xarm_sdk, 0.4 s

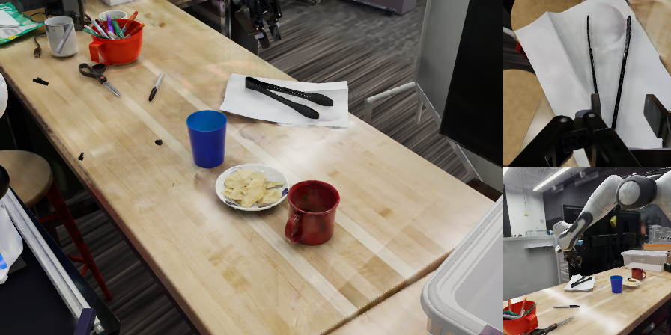R 711 52 149, 14 -44 -89, -96 -28 -1, 45. Camera -95 -855 690, 51 62 -60, 77 -64 0
arm.set_servo_cartesian([711.1, 51.5, 149.4, -179.3, -27.7, -74.1])
arm.set_gripper_position(439)

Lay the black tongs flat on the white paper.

arm.set_servo_cartesian([713.9, 49.0, 145.1, -180.3, -27.6, -72.1])
arm.set_gripper_position(434)
